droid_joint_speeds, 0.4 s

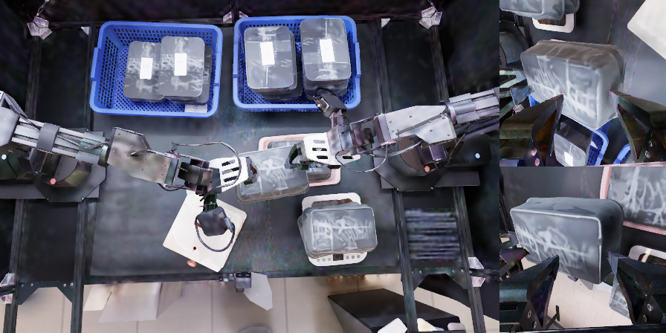R joints 10 -27 35 -4 47 96, -55 -131 211, -6 54 -84, 9 -83 -55, 56. L joints -14 2 8 14 47 61, -82 -12 212, 4 -56 -83, -10 82 -56, 55. Camera -208 -14 952, 20 -1 -98, -3 -100 1

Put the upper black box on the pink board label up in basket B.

[0.00, 0.33, -0.30, 0.19, -0.04, -0.32, 0.10, -0.33, -0.11, 0.11, 0.34, 0.21, -0.66, 0.11]
